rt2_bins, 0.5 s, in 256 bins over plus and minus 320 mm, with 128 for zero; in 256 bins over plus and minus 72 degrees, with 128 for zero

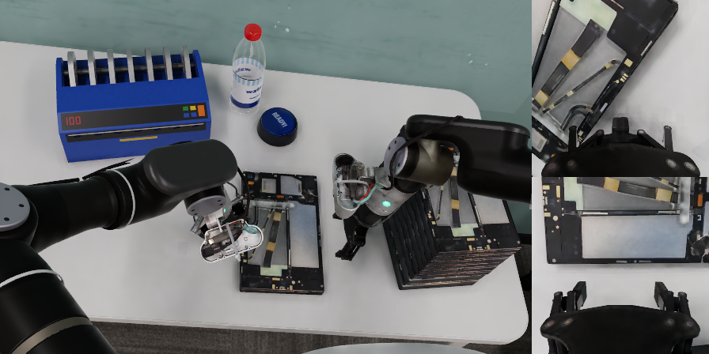R 408 -79 66, 2 21 -98, 100 -8 0, 70. L 440 119 17, 15 -25 -96, -48 83 -29, 0. Camera -4 206 932, 52 -15 -84, -7 -99 13

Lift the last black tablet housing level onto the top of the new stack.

0 128 130 113 128 128 128 0 128 128 128 128 128 128 255
